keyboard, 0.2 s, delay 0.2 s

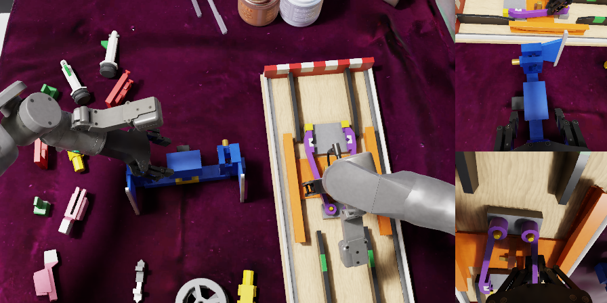R 172 1072 292, -7 97 25, -96 0 -27, 8. L -110 1005 325, 71 71 1, 13 -12 -99, 52. Camera 1113, 0 95 32, 100 0 0

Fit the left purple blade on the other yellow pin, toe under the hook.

R> z16
